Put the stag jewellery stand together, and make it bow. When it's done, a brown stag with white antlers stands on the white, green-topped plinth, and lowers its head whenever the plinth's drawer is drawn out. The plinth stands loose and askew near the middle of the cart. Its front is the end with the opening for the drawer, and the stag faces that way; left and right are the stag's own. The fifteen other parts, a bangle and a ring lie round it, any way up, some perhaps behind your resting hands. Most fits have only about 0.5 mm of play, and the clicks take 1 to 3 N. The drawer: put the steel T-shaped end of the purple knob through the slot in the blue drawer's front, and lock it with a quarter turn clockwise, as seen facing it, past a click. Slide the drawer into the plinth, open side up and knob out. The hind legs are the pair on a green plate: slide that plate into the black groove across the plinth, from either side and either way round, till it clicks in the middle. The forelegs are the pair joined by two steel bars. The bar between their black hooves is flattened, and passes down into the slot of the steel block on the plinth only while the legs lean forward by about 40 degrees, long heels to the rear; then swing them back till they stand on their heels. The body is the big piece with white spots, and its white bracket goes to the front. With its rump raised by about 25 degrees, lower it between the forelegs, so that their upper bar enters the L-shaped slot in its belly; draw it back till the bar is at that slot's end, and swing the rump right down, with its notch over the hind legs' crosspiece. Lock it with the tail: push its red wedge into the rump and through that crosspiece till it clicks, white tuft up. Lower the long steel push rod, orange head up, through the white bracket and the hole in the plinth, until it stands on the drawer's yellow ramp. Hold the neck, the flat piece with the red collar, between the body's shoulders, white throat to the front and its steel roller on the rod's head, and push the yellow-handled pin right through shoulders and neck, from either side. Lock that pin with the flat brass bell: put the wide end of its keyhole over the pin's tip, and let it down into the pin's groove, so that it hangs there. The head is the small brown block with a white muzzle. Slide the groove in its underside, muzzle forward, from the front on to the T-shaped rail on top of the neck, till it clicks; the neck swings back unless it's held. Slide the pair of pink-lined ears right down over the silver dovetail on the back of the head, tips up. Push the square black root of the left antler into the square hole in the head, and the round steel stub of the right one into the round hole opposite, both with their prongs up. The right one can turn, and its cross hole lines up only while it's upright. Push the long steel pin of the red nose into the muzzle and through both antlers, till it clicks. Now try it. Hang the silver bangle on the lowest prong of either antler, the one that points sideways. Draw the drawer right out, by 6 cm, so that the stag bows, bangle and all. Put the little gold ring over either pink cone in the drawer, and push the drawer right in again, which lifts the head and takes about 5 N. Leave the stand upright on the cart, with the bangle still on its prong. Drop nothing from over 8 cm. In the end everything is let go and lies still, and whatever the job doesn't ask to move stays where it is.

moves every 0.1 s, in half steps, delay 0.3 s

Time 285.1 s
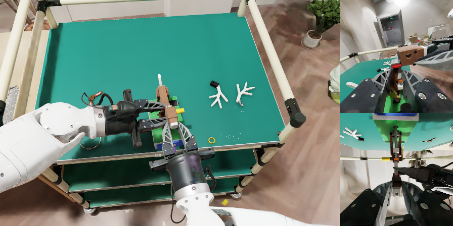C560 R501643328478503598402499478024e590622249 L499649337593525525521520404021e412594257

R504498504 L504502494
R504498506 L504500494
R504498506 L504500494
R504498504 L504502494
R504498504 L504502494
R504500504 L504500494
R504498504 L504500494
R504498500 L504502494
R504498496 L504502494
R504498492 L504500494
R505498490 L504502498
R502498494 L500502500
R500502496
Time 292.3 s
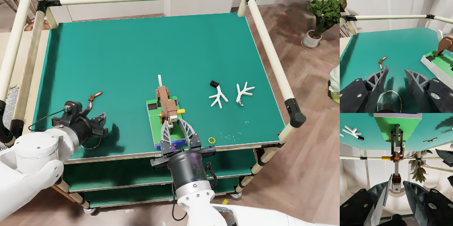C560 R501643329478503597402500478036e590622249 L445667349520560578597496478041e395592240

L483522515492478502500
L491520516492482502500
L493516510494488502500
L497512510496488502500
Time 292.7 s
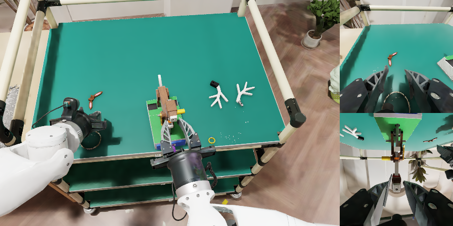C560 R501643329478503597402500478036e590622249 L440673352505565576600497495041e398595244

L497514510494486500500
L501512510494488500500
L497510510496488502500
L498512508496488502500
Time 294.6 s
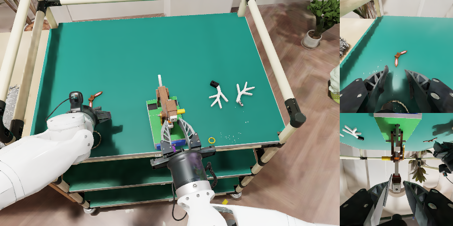C560 R501643329478503597402500478036e590622249 L437679357489571569599499516037e408599252

L495512520
L495512518
L497512514
L496508506
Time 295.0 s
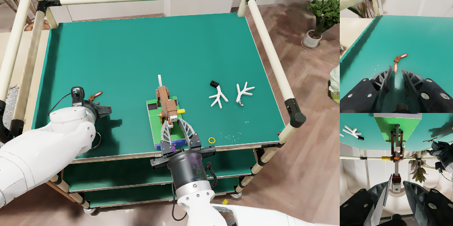C560 R501643329478503597402500478036e590622249 L436681363489571569599499516025e412600255

L498508506
L496510508
L498512508
L496512508
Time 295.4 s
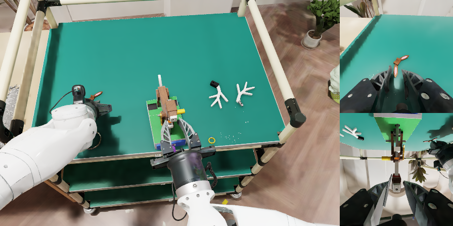C560 R501643329478503597402500478036e590622249 L436683365489571569599499516025e415601256

L498508504500502502474
L498504500500502502474
L498502498500500502488
L498502498500500502490
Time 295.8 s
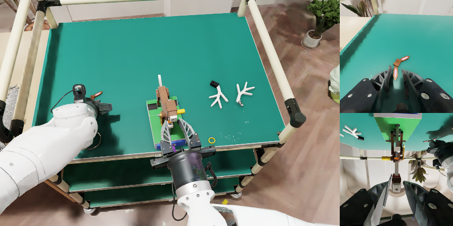C560 R501643329478503597402500478036e590622249 L436685367489571569599499516019e417602257

L498502498500500502490
L500502498500502500490
hold
hold
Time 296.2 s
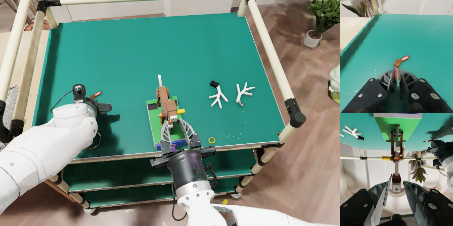C560 R501643329478503597402500478036e590622249 L435685367489571569599500516010e417602257

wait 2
R500470500496490500500 L500488500502500498490
R500440500490480499500 L500474500506500496490
R502418506492478500500 L502462504508498494490
R502414506494478500491 L506458504515498489490
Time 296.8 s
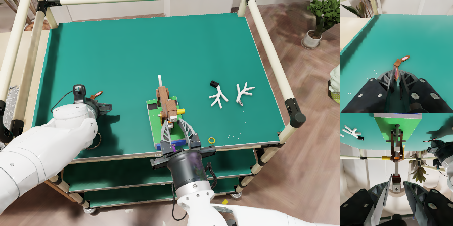C560 R501642329476504597403500476036e592621249 L436685367490571570599500515010e417602257

R504416508494478500491 L512458503519498483490
R503414510494480500495 L512466499519498481490
R505414512494482500500 L520464495519498481490
R505414512494480500500 L526462493517498483490
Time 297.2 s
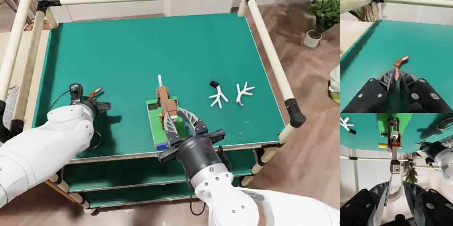C560 R501630329461513591408499461030e601610248 L437679367493566575599493516010e412601254

R507416514494480500500 L528460492517498483490
R511402521492478500500 L543446486521496479490
R513390527488474497500e516456495 L555436481525496473490
R518390539488474497491e506462506 L571428476525496473490e485520475
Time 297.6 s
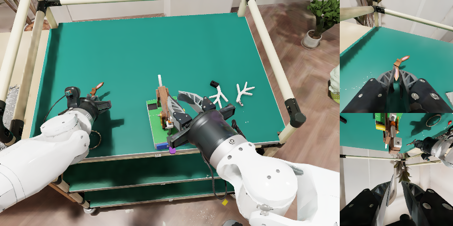C560 R501616330448520583415496447027e608599246 L441672365500557582597479515010e407601250

R520398543486474499491 L576428472523494475490e495524480
R520426539486478497495 L571438476517494477490
R514446535488482497500 L561448479513494481490
R508464528488484499500 L557448483513494483490
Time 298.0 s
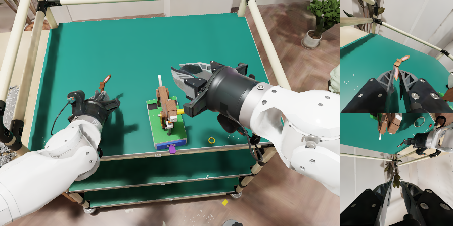C560 R503598334432531567428490431021e611591246 L452660361504541591591461514010e404604246

R506476528486486497500 L561450481513496483490
R507492526486484495500 L559450481513494485490
R505498524486484497500 L559452481513494485490
R503514522484486495500 L561450481513494485490
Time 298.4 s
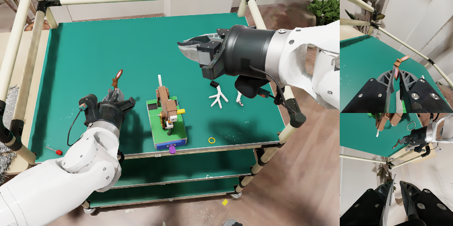C560 R505590339424539552439484423019e608586252 L464650356505532595584448514010e405606245

R499526520484484493500 L559452479511492485490
R497530518484484495500e472466529 L563452479511492485490e537530512
R497538516484486495500e473466527 L563452481513490483490e545536512
R497548514484486491500 L561456479513488481490
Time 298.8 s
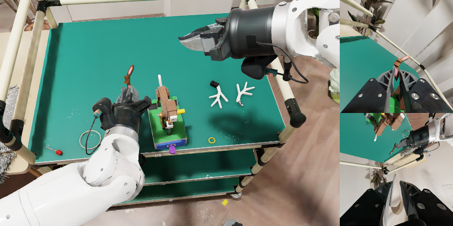C560 R505592343420547537448478417019e602583258 L475641352502523597578438514010e409609248

R493554512484484491500 L561456479511490483490
R493548510488488493500 L557460481511488483490
R495540510490492495500 L549464485513486483490e564550497
R496532506492492496500e473482517 L541470488511488487490e563558485
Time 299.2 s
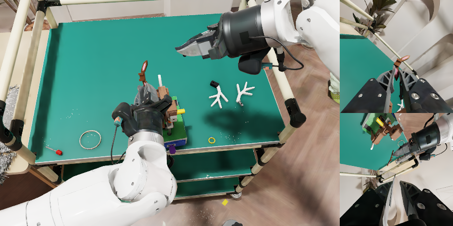C560 R504601344419555521458470415019e596578264 L486633347496515599569429514010e418615251

R498520506496494496500e479478513 L523490491503490488490
R502508506 L518486495505490488490
L516482497509488488490e551538483
L518486495507490490490e554546473
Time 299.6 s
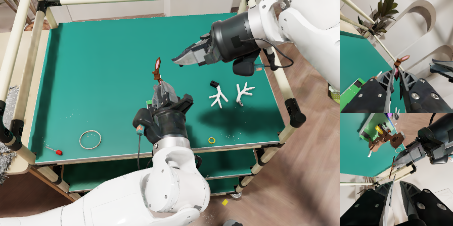C560 R502609345420559511463465414019e590576268 L495626344489509599561422514010e430622251

L510498495503490490490
L508494498505490490490
L506492500502494494490e537528476
Re500484500 L506492498507486490490e558536467
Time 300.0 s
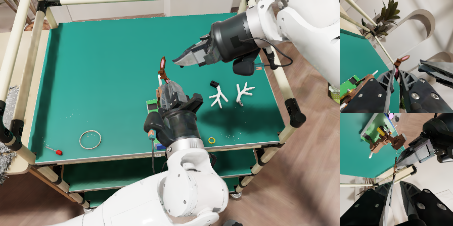C560 R503610345420559511463465414019e589575269 L499623342482505598555418514010e439629248

Re500482498 L504498496511478483490
L508500498507484486490
L502500502502492494490e535516480
L496498504e521514481
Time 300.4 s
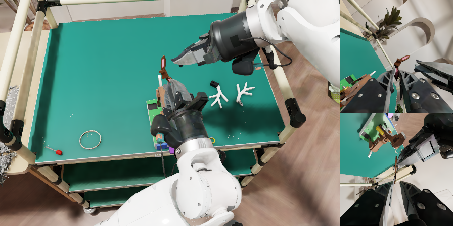C560 R502609346420559511463465414019e589574269 L501621341474501597548414513010e447633244

L496506502
L496500502
L498498502
L498496502
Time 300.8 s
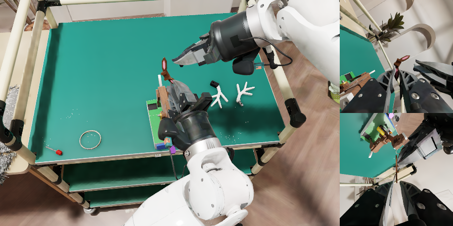C560 R502610346420559511463466414019e589573269 L502622341470500595544411514010e454636242

L498498502
hold
hold
hold
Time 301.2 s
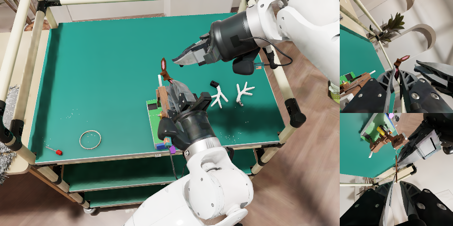C560 R502610346420559511463466414019e589573269 L501622341469500595544411514010e454636241

R488510501
R478516503498498502500
R480516499
R486514501
R488514501
R486512499
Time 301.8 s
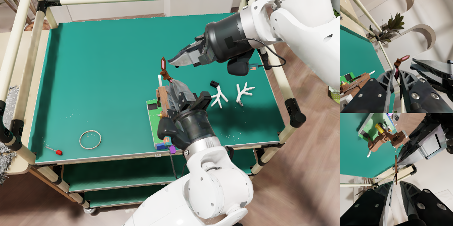C560 R500611346420559510464465414019e587573270 L501622342469500595544411514010e455636241

R492508502500498500500
R490506501e492492504
R490510501e494492504
R492512502
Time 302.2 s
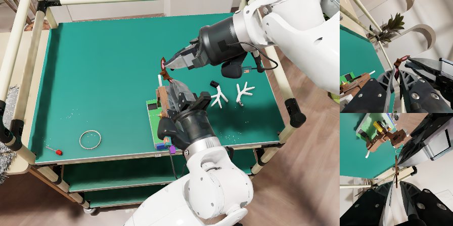C560 R497613346420559509464465414019e586574271 L501622342469500595544411514010e455636241

R496506500500500500482
R498502500500500500482
R500502498500500500494
hold
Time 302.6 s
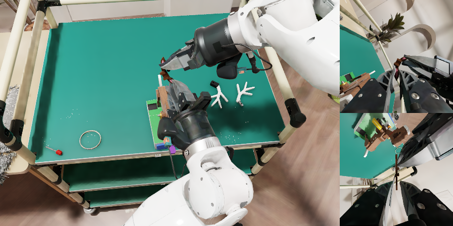C560 R495615347420559509465465413013e584573271 L501622342469500595544411514010e455636241

hold
hold
hold
hold
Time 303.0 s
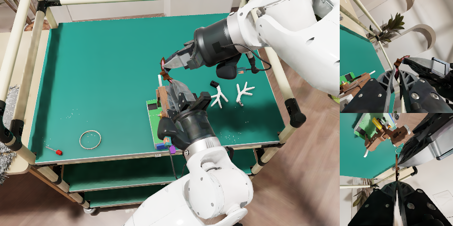C560 R495615347420559510464465413004e584573271 L501622342469500595544411514010e455636241

hold
hold
L500498500500500500514
L500498500500500500513
L500498500500500500510
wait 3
L505494484500504508500
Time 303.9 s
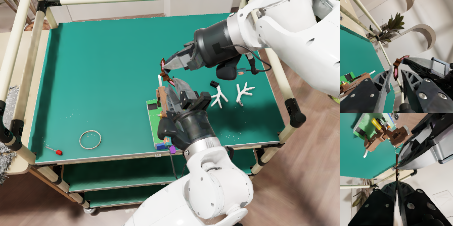C560 R495615346420559509465465413004e584574271 L501622341469500595544411514022e454636241

L512488467499506516500
L512486467501512524500e492526460
L507484474500514532500e484526459
L495492480498512532500
L497488484500514532500
L499490486500516534500
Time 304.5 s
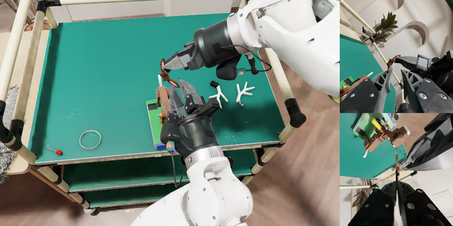C560 R495615346420559509465465413004e584574271 L504617337476495597557419510022e452638238

L497492490500516536500e453504483
L492496494500516536500e451502481
L486504493498514532500
R500498500503492490498e477472509 L486504497500514534500
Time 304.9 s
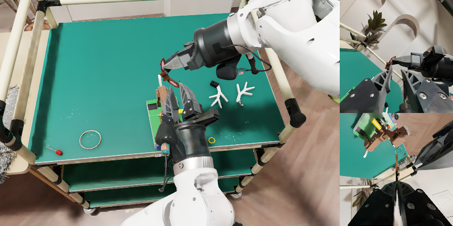C560 R495615346420559509465465413004e584573271 L503615334487490599576435503022e443639235

R500496498505484478498e457456514 L488504499500516536500
R500494498508478470498 L486510501500516536500
R500498498508478470498 L484510503502516534500
R498506496508480470498 L484516505500514534500
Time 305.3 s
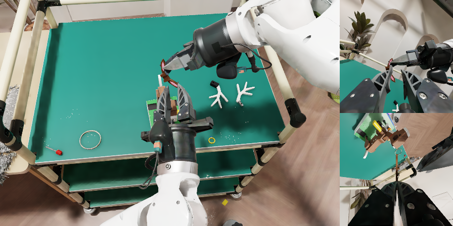C560 R495615346422562506467467412004e581571272 L501615333501489599590457494022e433637234

R498510494508478470498 L480516505500514536500
R496514492508478472498 L482518507500516536500
R496516492509478472498 L477520509500514534500e451472489
R497520488510478470498 L477524509500514534500e454472490
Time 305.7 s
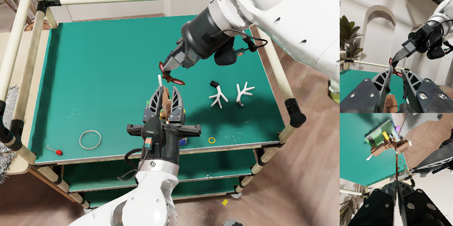C560 R495616344437578498476478405004e570563275 L498617334515491598597481484022e420632233

R495522488508476470497 L475524511500514536500
R495524488508476470497 L475524513500514536500
R497526490508478470497 L477524513500514536500
R497524490508478470497 L475530513500514536500
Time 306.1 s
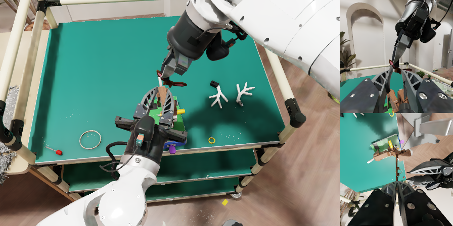C560 R494620342456589494488488401004e558559276 L495621335527496596596505473022e410626232

R496524492508478470497 L475530515500514536500
R496524492508476470497 L475532515500514536500
R498522494508476470497 L475530515500514536500
R500520494506480472497e441504489 L475532515500512536500
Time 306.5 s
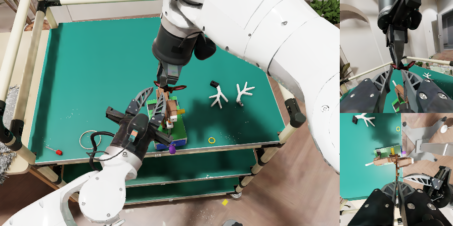C560 R494625340477597494503494400004e546559276 L491625338538504592588529462022e403618232

R500516496505484476497e447506487 L475530515500512536500
R508508502505490484497 L479530513500514536500
R504502502 L479528513500514534500e490480503
L479528511500514534500e494484504
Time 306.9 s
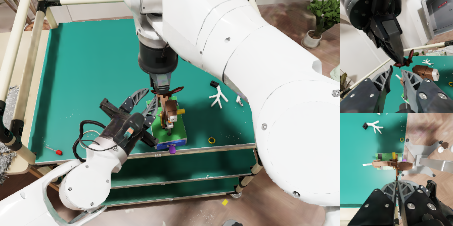C560 R493629338497600496517497402004e536559274 L487631340546514588573550454022e398611233

L481526511500512532500
L485516509499506522500
L490516503499506518500
L492518504501508522500
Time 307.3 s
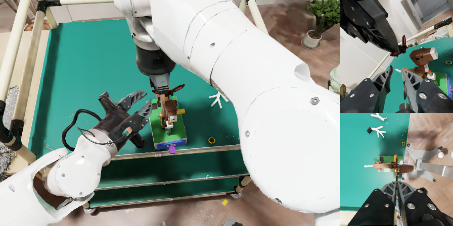C560 R494629339502600498520498402004e533559274 L485636342550526583553566447022e397607234

L490520505499508524500
L494512504499504514500
L496510502499506516500
L496518500499510524500
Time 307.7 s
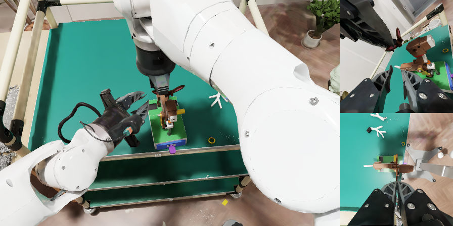C560 R494629339502600498520498402004e532560274 L483639343550534580539574445022e396604236

Re492492496 L496514504501510522500
Re492492496 L498510502499504510500
R508496506 L498506500
L500506498
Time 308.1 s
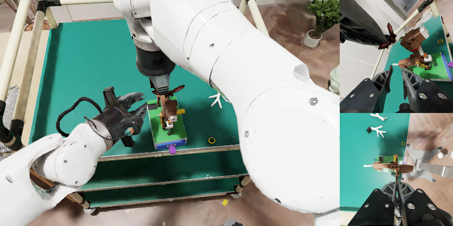C560 R493630338501600497520497402004e532560274 L482641343550540577525578443022e396602237

R496500498 L500504498
L500504498
L500504498
L500504498
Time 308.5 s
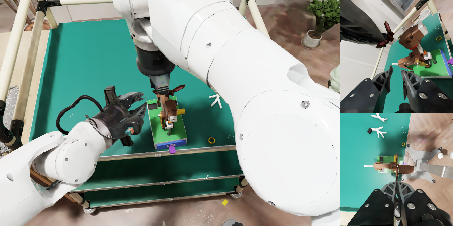C560 R494629339502600498520497402004e531559273 L482642344549542577522579443022e396601238

hold
hold
hold
R502504500500500502497
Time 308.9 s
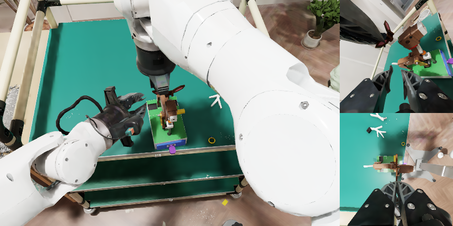C560 R494629339502600498520497402004e532559273 L482642343549542576522579442022e396601238

R502508500502502506497
R504510498502502508497
R504508496502500506497
R500506496
hold
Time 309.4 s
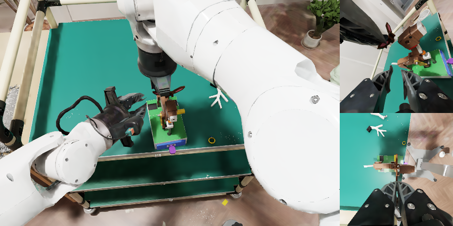C560 R494631339499600499520499402004e534557273 L482642343549542576522579442022e396601238

hold
hold
hold
hold
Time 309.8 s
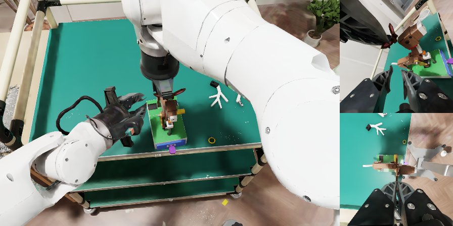C560 R494632339498600500520500402004e537555274 L482642343549542576522579442022e396601238

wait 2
R500500500500502502497
R500504500
R502508500
R500512500
R500514500
R500510498
R500504500
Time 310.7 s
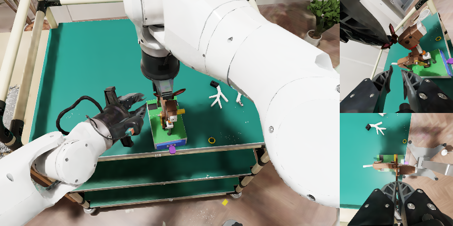C560 R494632339497600500519500402004e538555274 L482642343549542576522579442022e396601238

hold
hold
hold
hold
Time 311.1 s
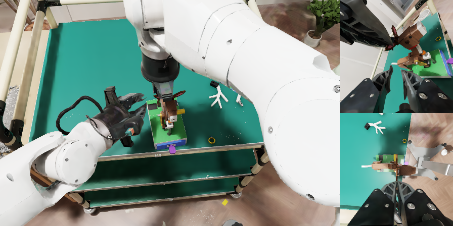C560 R494634339497600500519500402004e538556274 L482642343549542576522579442022e396601238

R500508500
R500514500
R500516498
R500516498
R500514498
R500512498
R500506498
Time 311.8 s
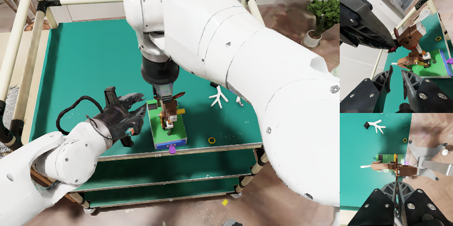C560 R494636339496600500519500402004e538557274 L482642343549542576522579442022e396601238

hold
hold
hold
R502502500500500502514
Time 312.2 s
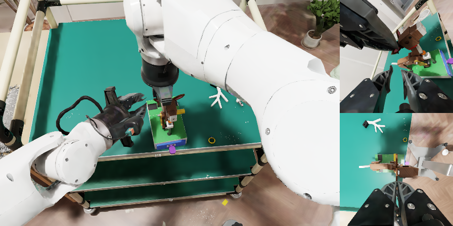C560 R494637339496600500519500402004e538558274 L482642343549542576522579442022e396601238

R502502500500500502513
R500500498498500500509
hold
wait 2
R504466502502504502500
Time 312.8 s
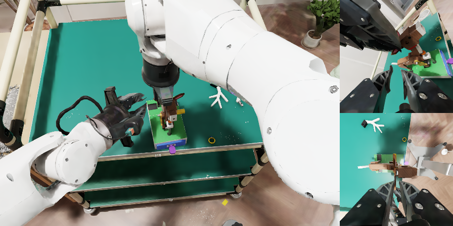C560 R494638338496600499519500402016e538558274 L482642343549542576522579442022e396601238

R504432502502510502500
R514404507506522508500
R522398509507530512500
R544414510507534514510
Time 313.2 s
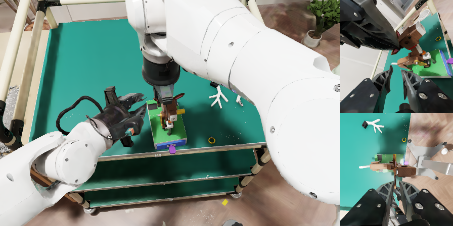C560 R495634338496600499517500401016e540555274 L482642343549542576522579442022e396601238

R551436511507534514510
R563468513507532514506
R563486515507528514500
R548498507502520508500e547486487
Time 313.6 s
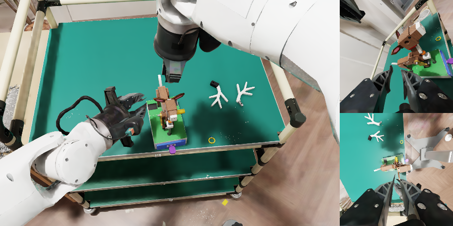C560 R501617341488599506494505400022e549545271 L482642343549542576522579442022e396601238

R544510508502518508509e541492488
R557522515506522508509
R565528516504524508505
R553532513501520510500
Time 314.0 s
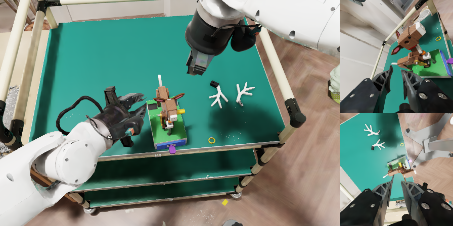C560 R512614344481597513475508403027e564541268 L482642343549542576522579442022e396601238

R549540515501520510500
R553546515501522510500
R532530508502512506500
R528534509502512506508e514508497
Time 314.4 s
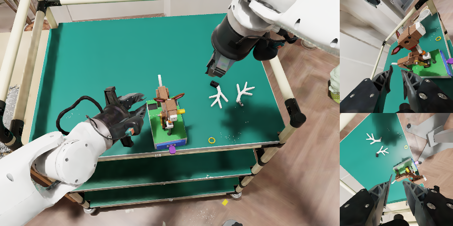C560 R525620348477595520460510409034e574544266 L482642343549542576522579442022e396601238

R533544516502516508508e516514499
R553556519502520506505
R532538510502512504500
R524540509500510504500
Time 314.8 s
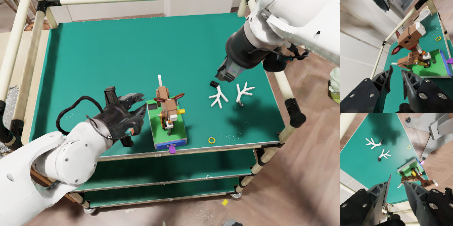C560 R532627351474593525449509414039e581547266 L482642343549542576522579442022e396601238

R525548519502514508500
R537562522504520508500
R523540513502512506500
R515542511500510506500
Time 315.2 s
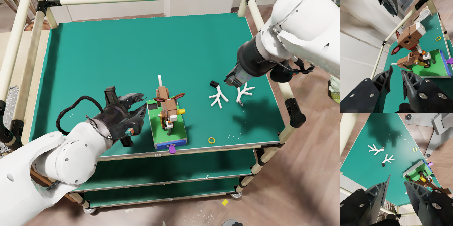C560 R539636355474592530440509420042e585552266 L482642343549542576522579442022e396601238

R519552523504516506500
R525568523502518508500
R515544513500510506500
R511544517502512504500
